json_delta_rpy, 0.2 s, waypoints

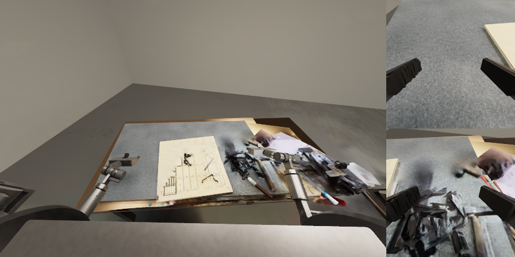R 700 -495 152, 73 2 -68, 2 -100 -2, 96. L 632 526 101, 74 -1 -67, 1 -100 3, 96. Base. Camera 60 1 977, 73 2 -68, 2 -100 0

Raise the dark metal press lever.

{"right": {"position": {"x": -6.2, "y": -5.5, "z": 1.1}, "rotation": {"roll": -0.7, "pitch": 0.4, "yaw": -0.3}}, "base": {"forward": 0.5, "left": 0.0, "turn_left": 0.1}}
